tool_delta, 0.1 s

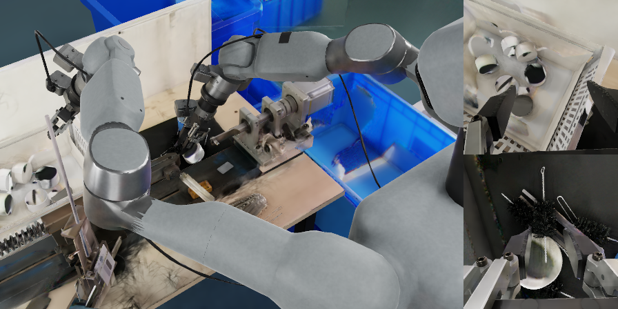R -131 1037 1025, -48 87 -13, -26 0 97, 36. L -393 879 935, -52 82 24, 41 0 91, 74. Camera 1077, 0 72 69, 100 0 0

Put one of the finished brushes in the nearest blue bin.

R501499504500500500464 L500500500500500500501
